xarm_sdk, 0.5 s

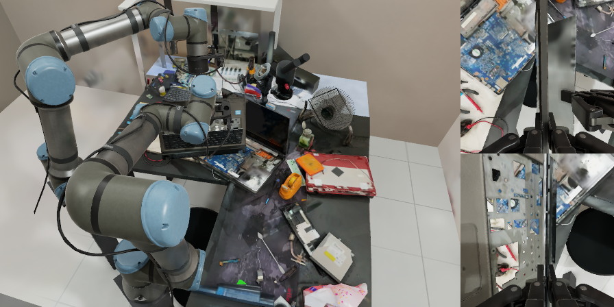R 444 -71 259, 18 27 -95, -54 -78 -33, 6. L 497 0 341, -21 -29 -93, -54 -76 36, 8. Camera -89 -786 1112, 46 50 -73, 73 -68 0
right.set_servo_cartesian([444.2, -71.1, 259.5, -161.0, 0.2, -34.6])
right.set_gripper_position(56)
left.set_servo_cartesian([497.0, 0.4, 341.2, 159.0, 0.2, -35.3])
left.set_gripper_position(82)

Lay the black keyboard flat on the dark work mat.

right.set_servo_cartesian([428.0, -114.3, 263.8, -164.8, 2.4, -38.5])
right.set_gripper_position(4)
left.set_servo_cartesian([497.0, 0.5, 341.3, 159.0, 0.2, -35.3])
left.set_gripper_position(3)
